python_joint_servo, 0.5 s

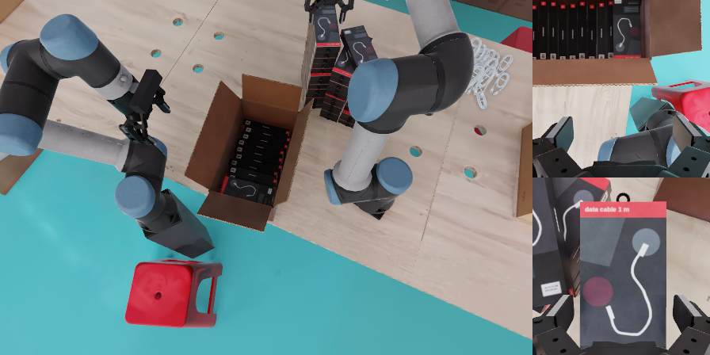R joints -226 -81 77 -71 -89 -174, 482 -235 365, -24 1 -97, 4 100 0, 84. L joints -209 -144 108 -69 -93 13, 104 255 436, -8 -25 -97, -94 34 -1, 85. Camera -308 15 1122, 35 -2 -94, -8 -100 -1
right.servo_j([-3.942, -1.421, 1.339, -1.242, -1.551, -3.045])
right.gripper.move(0.084)
left.servo_j([-3.654, -2.514, 1.883, -1.196, -1.625, 0.222])
left.gripper.move(0.085)

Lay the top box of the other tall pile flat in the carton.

right.servo_j([-3.944, -1.431, 1.389, -1.286, -1.547, -3.049])
right.gripper.move(0.055)
